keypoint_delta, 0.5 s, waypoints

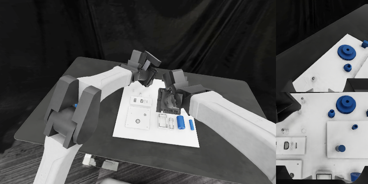R 148 484 267, 3 86 51, 99 2 -10, 48. L 88 493 456, 64 57 52, 62 1 -78, 30. Camera 548, 4 79 61, 100 -5 0

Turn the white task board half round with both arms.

R498533503509508487500505487 L502530503494504502499506494
